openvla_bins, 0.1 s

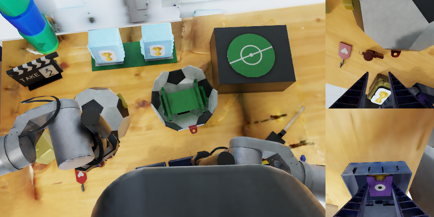R 85 201 824, -19 28 94, 19 95 -24, 48. L -158 139 805, 4 30 95, 80 -58 15, 43. Camera 888, 0 -26 -97

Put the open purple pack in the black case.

128 128 128 128 127 127 155 122 130 130 130 128 134 103
